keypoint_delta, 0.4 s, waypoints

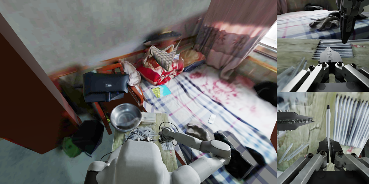R 261 1233 381, 0 100 0, 97 0 22, 7. L 218 1238 413, 94 26 22, 22 1 -97, 0. Camera 1327, 2 75 66, 100 -2 0

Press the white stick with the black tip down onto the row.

R500500500507500502493500498 L515500502499499500499499500
